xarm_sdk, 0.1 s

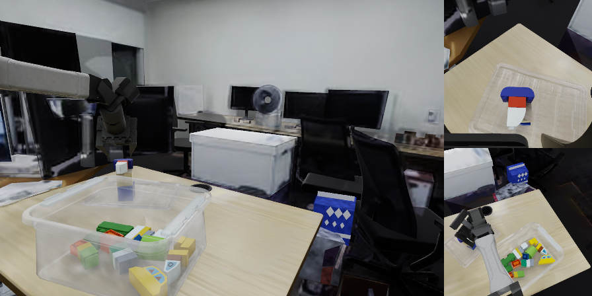R 531 141 179, 48 56 -67, 77 -64 1, 62. Camera 75 -589 401, 79 57 -23, 60 -80 3
arm.set_servo_cartesian([530.6, 141.1, 179.0, 179.4, -47.7, 50.5])
arm.set_gripper_position(717)

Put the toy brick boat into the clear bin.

arm.set_servo_cartesian([547.4, 164.0, 151.1, 180.1, -47.6, 49.3])
arm.set_gripper_position(712)
